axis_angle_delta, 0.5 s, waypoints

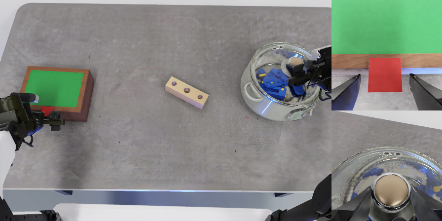R 457 -379 213, 75 30 -59, 34 -94 -4, 46. L 341 379 69, 57 -3 -82, -5 -100 0, 60. Camera 2 1 882, 41 0 -91, 1 -100 1

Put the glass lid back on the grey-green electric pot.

right position: 0.9 0.5 -0.2; rotation: 0.06 -0.88 0.46 6.8; gripper: 0.1
left position: 0.0 0.0 0.0; rotation: 0.81 -0.41 0.42 0.1; gripper: 6.0
